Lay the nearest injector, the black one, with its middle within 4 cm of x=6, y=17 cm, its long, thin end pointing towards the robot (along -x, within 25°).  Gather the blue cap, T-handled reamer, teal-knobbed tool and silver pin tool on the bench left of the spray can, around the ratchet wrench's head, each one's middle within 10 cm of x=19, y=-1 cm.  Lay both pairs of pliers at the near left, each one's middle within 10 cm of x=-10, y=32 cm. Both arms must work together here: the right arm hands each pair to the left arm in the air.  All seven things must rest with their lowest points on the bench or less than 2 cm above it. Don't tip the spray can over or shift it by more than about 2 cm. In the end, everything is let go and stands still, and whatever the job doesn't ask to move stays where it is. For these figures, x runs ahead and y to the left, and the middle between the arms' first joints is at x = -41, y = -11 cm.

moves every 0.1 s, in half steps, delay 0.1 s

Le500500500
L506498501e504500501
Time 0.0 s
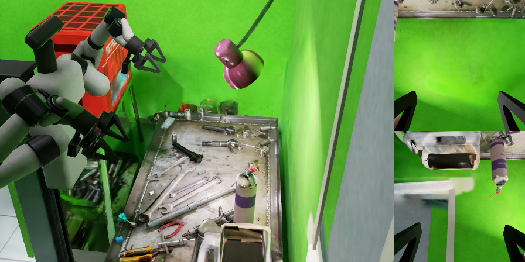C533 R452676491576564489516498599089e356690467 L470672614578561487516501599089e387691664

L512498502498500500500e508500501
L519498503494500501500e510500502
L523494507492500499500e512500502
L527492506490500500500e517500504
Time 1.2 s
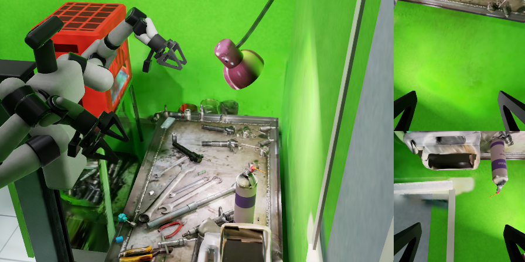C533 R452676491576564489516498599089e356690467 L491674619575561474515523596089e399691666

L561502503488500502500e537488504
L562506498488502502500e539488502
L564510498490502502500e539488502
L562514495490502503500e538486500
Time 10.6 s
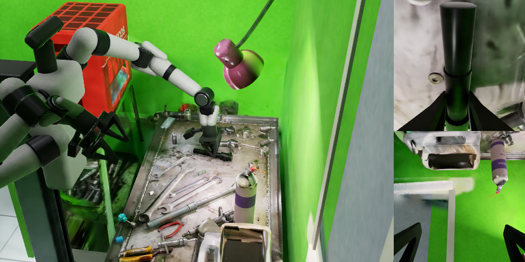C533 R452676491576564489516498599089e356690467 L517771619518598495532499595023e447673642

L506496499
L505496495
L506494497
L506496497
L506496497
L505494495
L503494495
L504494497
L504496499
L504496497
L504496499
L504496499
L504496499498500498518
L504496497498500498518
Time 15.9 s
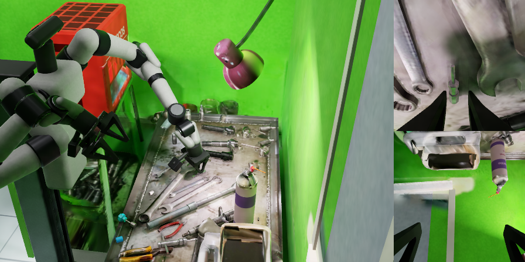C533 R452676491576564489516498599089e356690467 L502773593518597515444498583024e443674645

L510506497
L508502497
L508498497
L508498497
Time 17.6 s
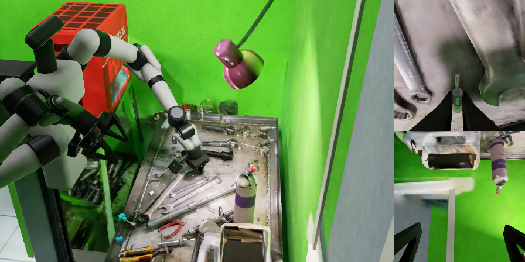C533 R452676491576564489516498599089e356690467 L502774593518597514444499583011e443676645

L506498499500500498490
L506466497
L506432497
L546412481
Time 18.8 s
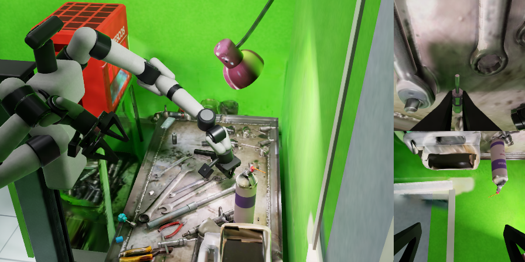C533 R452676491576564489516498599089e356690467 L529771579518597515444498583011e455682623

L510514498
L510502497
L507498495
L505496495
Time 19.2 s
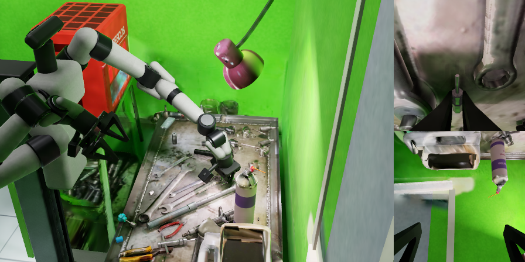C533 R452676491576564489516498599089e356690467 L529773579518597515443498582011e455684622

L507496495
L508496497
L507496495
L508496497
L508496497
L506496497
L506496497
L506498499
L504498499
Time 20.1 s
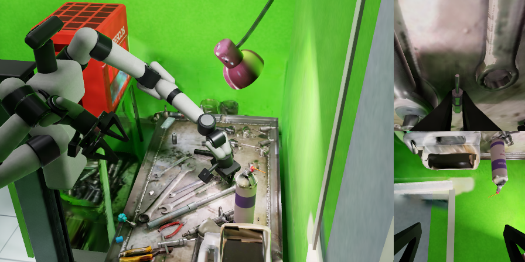C533 R452676491576564489516498599089e356690467 L529773579519597515444498583011e455684622

L504496499
L504498499
L504498499
L504498499
L504498499
L504498497
L504498499
L504496497
L504496497498500498514
L504498499498500498512
L504498499498500498510
L504498499
L504498497
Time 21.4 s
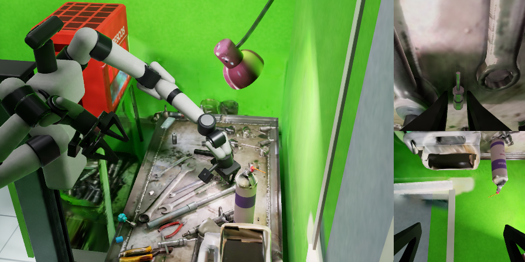C533 R452676491576564489516498599089e356690467 L530773579519597515444499583021e455684622

L504496497
L500466498496498503500
L497436496494498503500
L480410527480486515500
L463402562468476529500
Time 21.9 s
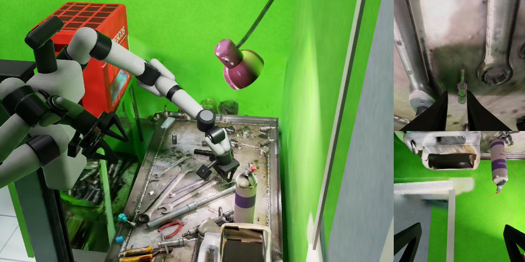C533 R452676491576564489516498599089e356690467 L525763575512599504442504581021e453679629

L448424609472474531500
L436450625478476526500
L425464619474478526500
L425472615472478529500
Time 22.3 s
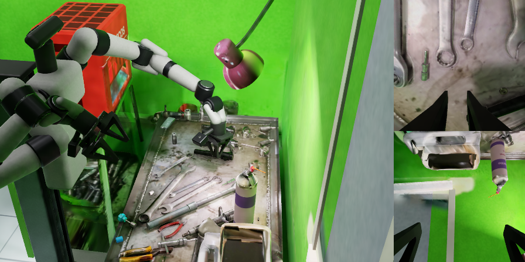C533 R452676491576564489516498599089e356690467 L515751592493599486429505571021e446670644

L427470618472476527500
L429468614472478527500
L433470603473480524500
L438474599477480524500
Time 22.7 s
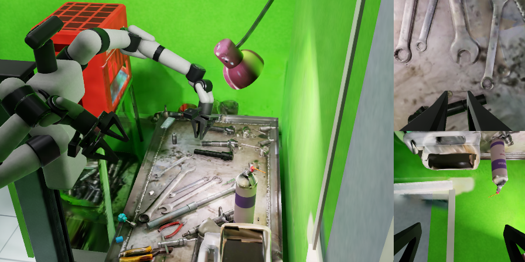C533 R452676491576564489516498599089e356690467 L499745613478590462419505558021e434663657

L449482579483486519500
L463486562488488514500
L476488540491492509500
L484492525495496507500
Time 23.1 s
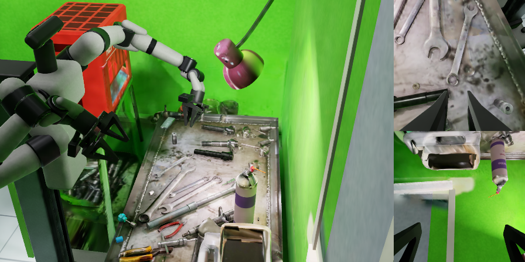C533 R452676491576564489516498599089e356690467 L490741627472581449413501549021e428659661

L492496513
L499496506
L501496506
L501496506
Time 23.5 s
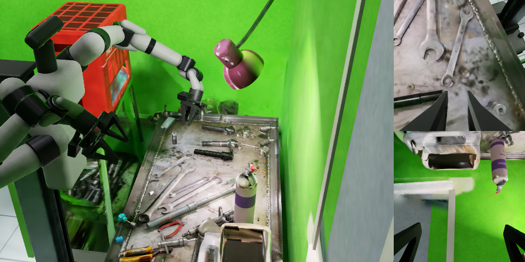C533 R452676491576564489516498599089e356690467 L488741629470580447413500549021e427659661

L501496504
L501496504
L501496504
L501498504
L501498504
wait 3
Re500500500
R504502497e502500500
R507504495504502501500e504500497
R513504494506502501500e507500495
R517506491506504501500e509502495
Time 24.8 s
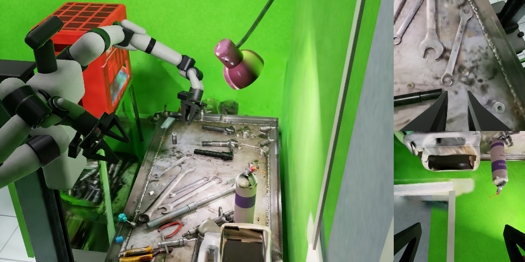C533 R453677490576565489516498599089e357690466 L488741629470580447413500549021e427659661

R521506489508504501500e513502494
R523508488509504503500e515502492
R526510488510506502500e517500491
R530510485510508502500e517500491
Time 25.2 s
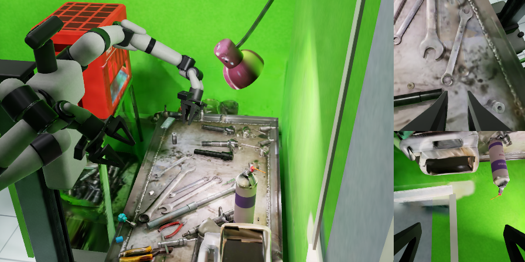C533 R457679489574567492518491598089e359690465 L488741629470580447413500549021e427659661

R532514485510506502500e519502491
R535516489512506502500e521502491
R537518490515506504500e523500490
R539520492513506506500e524500488
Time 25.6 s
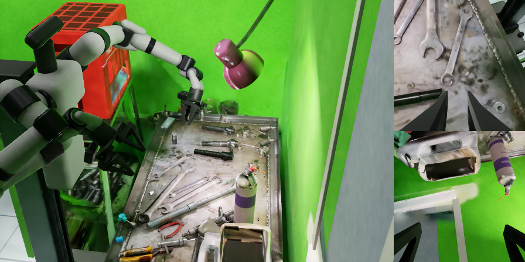C533 R464683485571570495524482595089e364690463 L488741629470580447413500549021e427659661

R541522492513508506500e526500488
R541522492513508504500e527500490
R542528496513508506500e527500490
R541532502513506508500e529498490
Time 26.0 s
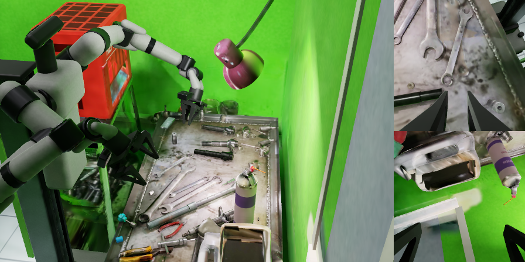C533 R473690484567575499531473591089e369690461 L488741629470580447413500549021e427659661

R541532504511506506500e529496490
R542532508511506506500e529496490
R540536512511506508500e531494491
R537538517509506509500e533494491
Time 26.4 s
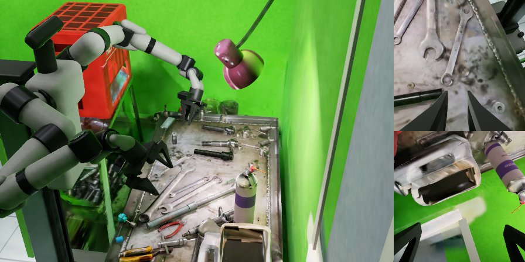C533 R481698485561579503538467587089e375690459 L488741629470580447413500549021e427659661

R535538519507506509500e531492491
R532540523508504511500e533492493
R530542526508504511500e531490493
R527542528505504509500e530490495
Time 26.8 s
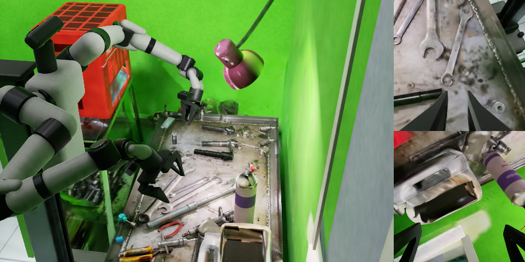C533 R486708489554584506543466584089e380689457 L489741629470580447413500549021e427659661

R521542531503504510500e528488496
R517542534503504510500e528488496
R512542539502502510500e528486498
R506542540501500508500e526486498
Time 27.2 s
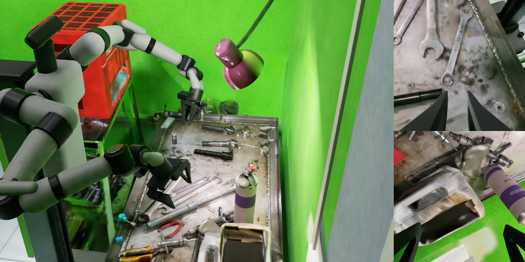C533 R490719496546588507549468581089e386687457 L489741629470580447413500549021e427659661

R502540540499500508500e524484498
R496542541497502509500e524484500
R490540540497500509500e522482501
R486538539497500509500e518482501
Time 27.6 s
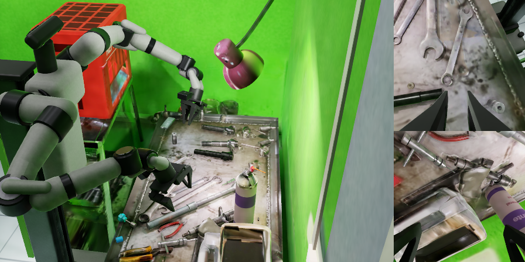C533 R488730505539592507552472580089e390684457 L489741629470580447413500549021e427659661

R481536537495500509500e518480501
R477536536495498507500e516480502
R473534533495498505500e512480502
R469532533495498505500e510480502
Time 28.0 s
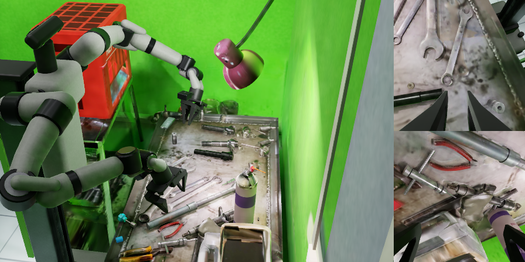C533 R483740513531595505554478581089e394680457 L489741629470580447413500549021e427659661

R464530532493498505500e511478504
R462526528493498505500e511478504
R462522526495498505500e507478503
R459522524494496503500e505480503
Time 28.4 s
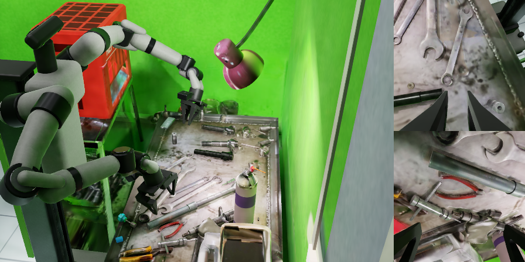C533 R472748520524597501554486583089e396676458 L489741629470580447413500549021e427659661

R457520521494496503500e505480503
R454518519494496503500e503480504
R458514515494496501500e503480504
R456514515494496501500e501480504
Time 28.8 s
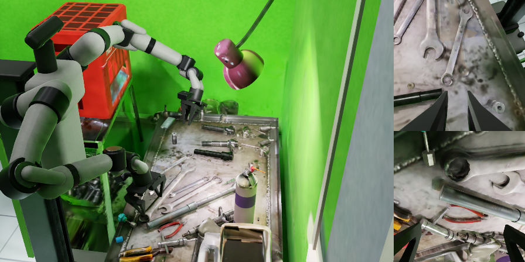C533 R461754524521598497552491585089e396672459 L489741629470580447413500549021e427659661

R457512511494498501500e501480504
R459508508494498501500e501482504
R463506508496498501500e498484502
R463506508496496501500e498484502
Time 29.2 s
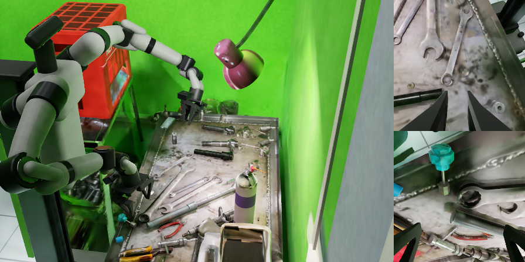C533 R451757526518598494551496586089e396669459 L489741629470580447413500549021e427659661

R466506505e498486502
R470504503496498501500e498486502
R474502502e498488502
R476502502496498501500e498490502
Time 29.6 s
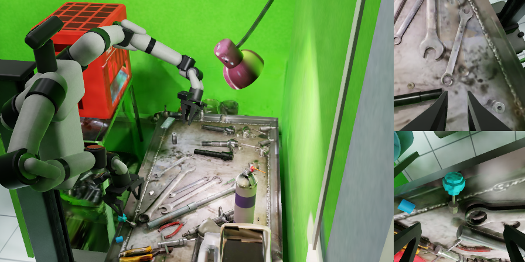C533 R444758527517598492550499587089e396667460 L489741629470580447413500549021e427659661

R480502499e498490502
R486500498e498492500
R492498499e498494500
R496498501e500498500
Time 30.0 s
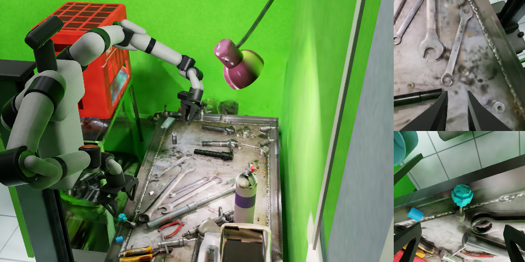C533 R440759527516598490549500587089e395665460 L488741629470580447413500549021e427659661

Re500498500
hold
hold
hold
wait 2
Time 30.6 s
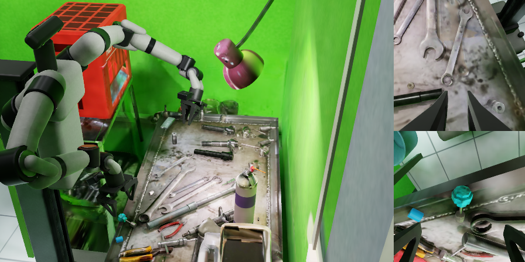C533 R440759527517598491549500587089e395665460 L488741629470580447413500549021e427659661

hold
R498520502500500500460
R496542503500502500460
R491554505500502502469
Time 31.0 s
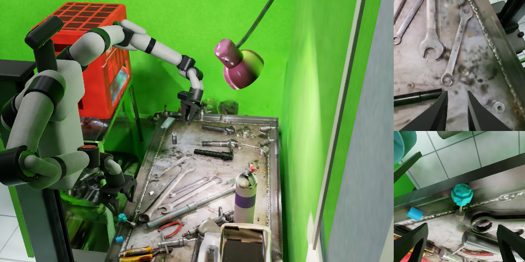C533 R440762526518598490550500587054e396667460 L488741629470580447413500549021e427659661

R487554510500500502490
R495540509e526520510
R495530507e524510510
R503516506
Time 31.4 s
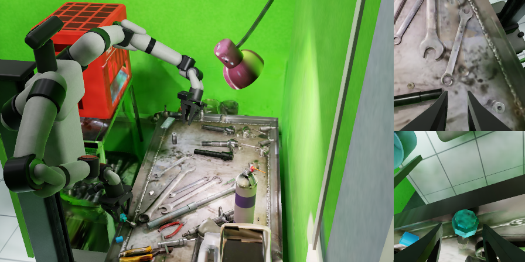C533 R438770527516598490550501587043e399672462 L488741629470580447413500549021e427659661

R505512505
R503508504
R501504504
R501502504
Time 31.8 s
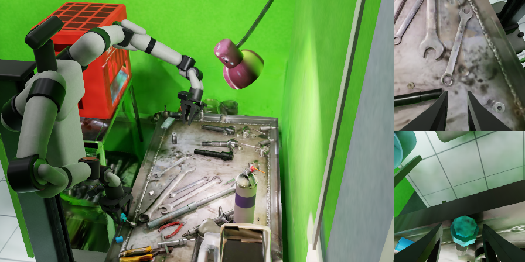C533 R438772527517598490550501587043e400672462 L488741629470580447413500549021e427659661

hold
hold
hold
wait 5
R500500500500500500460
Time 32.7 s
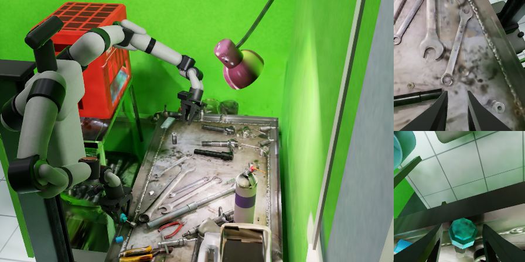C533 R438772528516598490550501587043e400673462 L488741629470580447413500549021e427659661

R500500500500500500460
R500500500500500500471
R500500500500500500472
R500500498500500500472
R500500500500500500472
R502470500
R502442500500502500490
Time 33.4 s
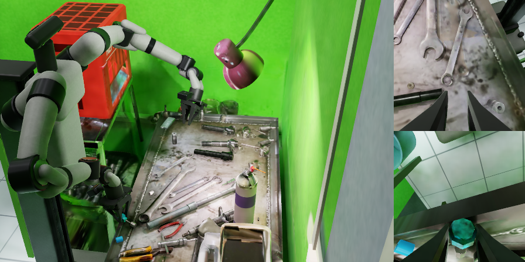C533 R438772528516598490550500587028e400672462 L488741629470580447413500549021e427659661

R542424508503506491490
R579428512504510485490
R613452523504510483490e549494515
R623476534504508487490e569516526
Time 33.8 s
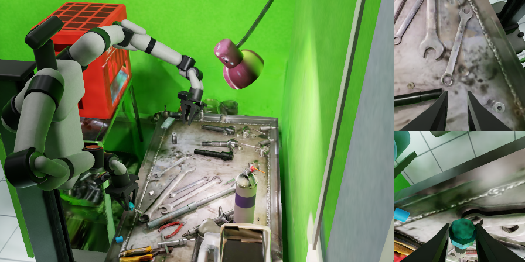C533 R448759530521597492554495584028e402668462 L488741629470580447413500549021e427659661

R631490539504506487490
R628494541506506487490
R620500542506506489490
R616504543505506491490
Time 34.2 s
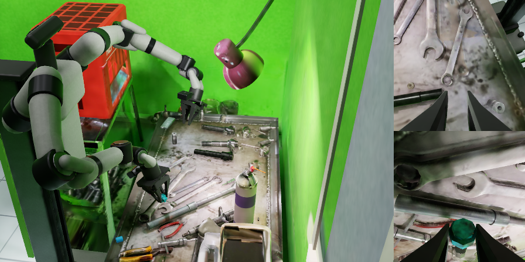C533 R475757537530595493559487580028e415674469 L488741629470580447413500549021e427659661

R620500544504504489490
R620500546506504489490
R618500547506506489490
R620498546506506489490
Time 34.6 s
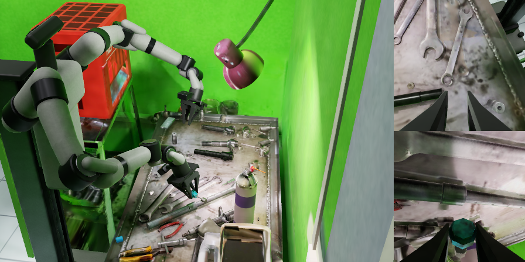C533 R504758544537593494563480575028e428683481 L488741629470580447413500549021e427659661

R621496550506504489490
R625494548506506487490
R621500548506504487490
R617506551506504489490
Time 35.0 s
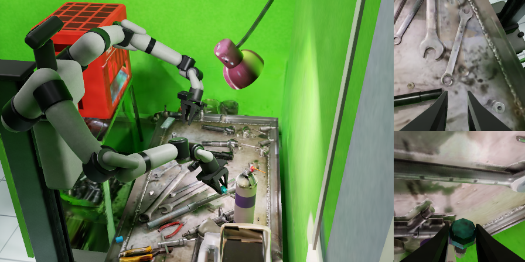C533 R529759551544590495565472571028e438688498 L488741629470580447413500549021e427659661

R592524543505502491490
R569534540505502491490
R533542531
R507540521
